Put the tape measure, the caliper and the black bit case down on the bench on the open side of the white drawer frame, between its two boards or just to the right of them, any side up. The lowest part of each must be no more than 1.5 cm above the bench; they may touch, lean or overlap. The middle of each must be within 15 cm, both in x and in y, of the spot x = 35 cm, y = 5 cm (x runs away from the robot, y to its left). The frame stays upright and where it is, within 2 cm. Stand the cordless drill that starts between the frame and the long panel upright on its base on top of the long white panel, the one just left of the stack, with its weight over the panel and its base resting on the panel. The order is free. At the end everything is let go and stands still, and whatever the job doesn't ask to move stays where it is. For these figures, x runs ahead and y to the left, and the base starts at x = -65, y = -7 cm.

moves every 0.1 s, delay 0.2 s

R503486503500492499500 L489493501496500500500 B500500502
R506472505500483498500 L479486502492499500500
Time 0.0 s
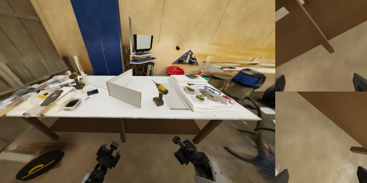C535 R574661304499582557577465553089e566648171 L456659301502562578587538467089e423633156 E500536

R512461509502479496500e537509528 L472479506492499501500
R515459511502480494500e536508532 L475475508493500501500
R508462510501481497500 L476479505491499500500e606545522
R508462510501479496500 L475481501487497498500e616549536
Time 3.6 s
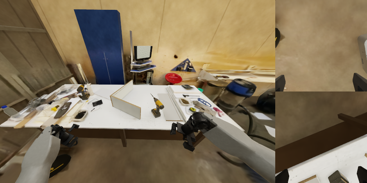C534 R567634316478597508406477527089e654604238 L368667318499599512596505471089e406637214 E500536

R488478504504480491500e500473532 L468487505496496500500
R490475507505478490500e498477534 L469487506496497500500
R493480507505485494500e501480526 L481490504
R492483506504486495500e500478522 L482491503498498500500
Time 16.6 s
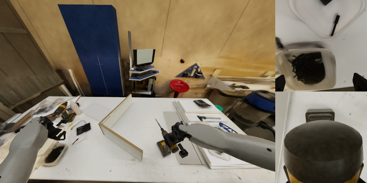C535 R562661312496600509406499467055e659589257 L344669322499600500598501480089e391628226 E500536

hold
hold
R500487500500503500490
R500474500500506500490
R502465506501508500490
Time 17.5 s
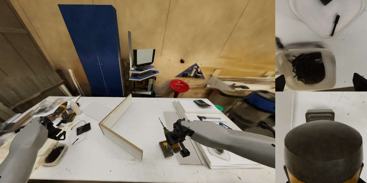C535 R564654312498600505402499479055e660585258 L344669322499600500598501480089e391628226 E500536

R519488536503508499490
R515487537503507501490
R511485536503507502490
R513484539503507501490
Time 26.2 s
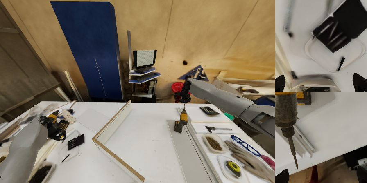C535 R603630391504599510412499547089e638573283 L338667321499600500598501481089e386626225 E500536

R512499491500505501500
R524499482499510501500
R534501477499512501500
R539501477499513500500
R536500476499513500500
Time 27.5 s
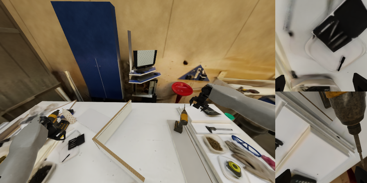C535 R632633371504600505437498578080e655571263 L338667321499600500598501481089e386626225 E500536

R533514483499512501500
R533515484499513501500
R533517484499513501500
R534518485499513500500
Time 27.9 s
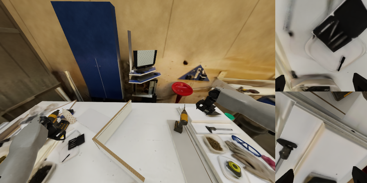C535 R644637364502600504451497587076e659571256 L338667321499600500598501481089e386626225 E500536

R532518485499512500500
R531518486499512501500
R532519485499512501500
R533519485498513500500
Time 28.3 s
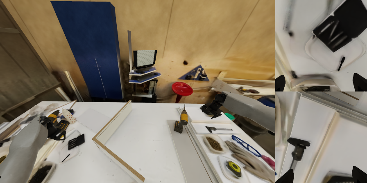C535 R656644360501600504466497594076e661571251 L338667321499600500598501481089e386626225 E500536

R533518485498513500500
R532518486499512501500
R531518486499512501500
R531522485499513500500
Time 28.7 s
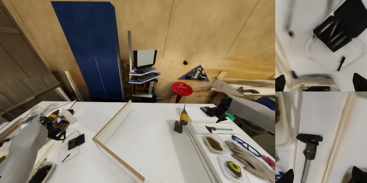C535 R668651355500600502481498598076e662572248 L338667321499600500598501481089e386626225 E500536

R528525486499513500500e498512496
R523524487499512501500e497513498
R516521489498508501500
R508522492498504500500
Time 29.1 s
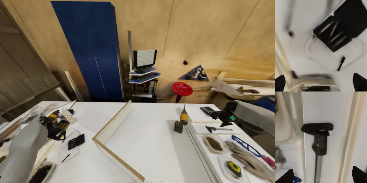C535 R680658350499600502498498600076e662574247 L338667321499600500598501481089e386626225 E500536

R502519497
R500517500
R501515498
R502512498
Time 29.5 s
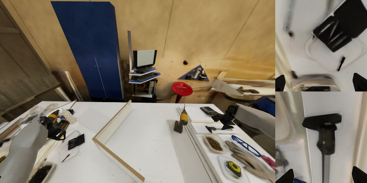C535 R684665348499600501504499600076e661577247 L338667321499600500598501481089e386626225 E500536

R502509498
R501508499
R501508499
R501508498
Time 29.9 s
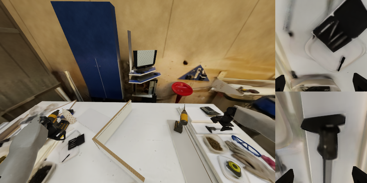C535 R684670348499600501504499600076e660579248 L338667321499600500598501481089e386626225 E500536

R501508498
R500505499
R500502499
hold
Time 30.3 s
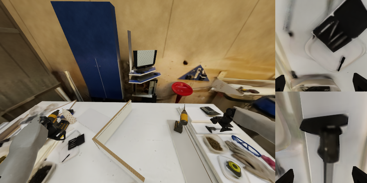C535 R685672347499600501504499600076e659580248 L338667321499600500598501481089e386626225 E500536

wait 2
R501509502500499500500
R502516503
R501515502499499500500
R499513501
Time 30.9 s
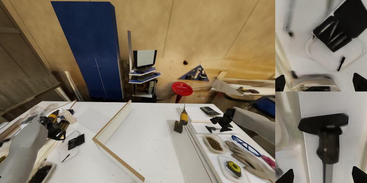C535 R686674348499600501504499600076e659581249 L338667321499600500598501481089e386626225 E500536

R501510502
R502507501
R501506500
R500506500
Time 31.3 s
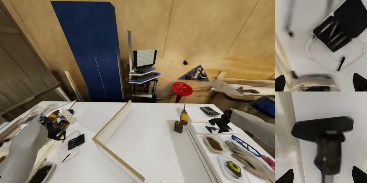C535 R686680349498600501503499600076e656584252 L338667321499600500598501481089e386626225 E500536

R500506500
R500506499
R500506500
R500506500
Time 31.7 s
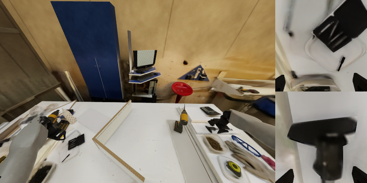C535 R686682349498600501503499600076e655586253 L338667321499600500598501481089e386626225 E500536

R500504500500499499460
R499501500500499499460
R500501497499499500460
R501501497499500500461
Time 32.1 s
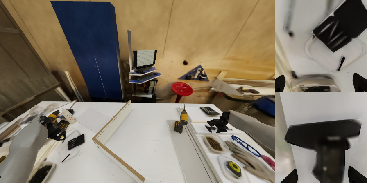C535 R686684350499600502503498600065e654587254 L338667321499600500598501481089e386626225 E500536

R501501497499500500461
R500501498
R500501498
R500501498
R500501498
R500501498
R500501498
R500501498
R499501498
R500501498
R499485498
R499470498
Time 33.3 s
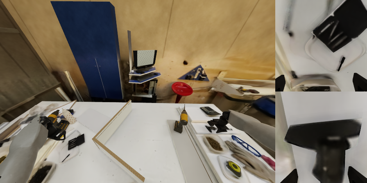C535 R686684350499600502502498600065e655586254 L338667321499600500598501481089e386626225 E500536

R496459498
R497453499
R489460494503500499490
R478473490502497500490
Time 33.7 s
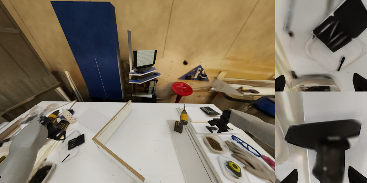C535 R683677347499600498501502600065e658583250 L338667321499600500598501481089e386626225 E500536

R474482487501496500490
R472490485501497500490
R470495483501497500490
R471497483501497500490
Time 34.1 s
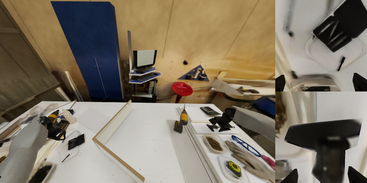C535 R674667343499600500497500600065e663576242 L338667321499600500598501481089e386626225 E500536

R473496483500497500490
R471495483501497500490
R470495485501497500490
R470495484501497500490e504496486
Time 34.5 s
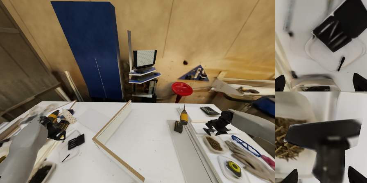C535 R661668336499600499492501600065e666573236 L338667321499600500598501481089e386626225 E500536

R470496484501497500490e503497487
R469499481500497499490
R467501477499496499490
R469499482500496500490
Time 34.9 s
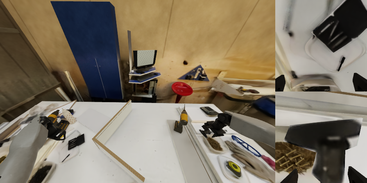C535 R649667330498600501488499599065e667572231 L338667321499600500598501481089e386626225 E500536

R470496485501497500490
R471494487502497500490
R471495486502497499490
R470496485501497499490
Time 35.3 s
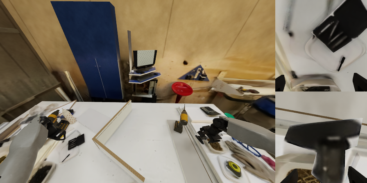C535 R635669322498600498482501598065e668571229 L338667321499600500598501481089e386626225 E500536

R468497486501496500490
R468498487501496500490
R468497488501497500490
R467497490501497500490
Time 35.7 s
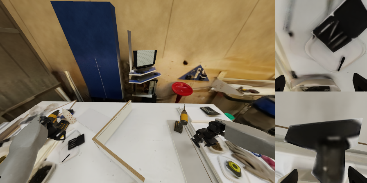C535 R623669316499600499477500597065e668570228 L338667321499600500598501481089e386626225 E500536

R464498491501496500490
R464499492501496500490
R463500493501496501490
R463500495501496500490
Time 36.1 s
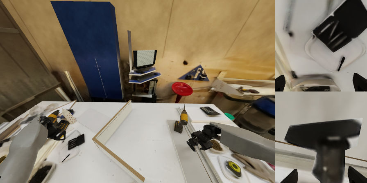C535 R610669311499600500473500596065e667573229 L338667321499600500598501481089e386626225 E500536

R464500496501496500490e492520508
R462500498501496501490e491523510
R460503496500496501490
R459504494500496501490
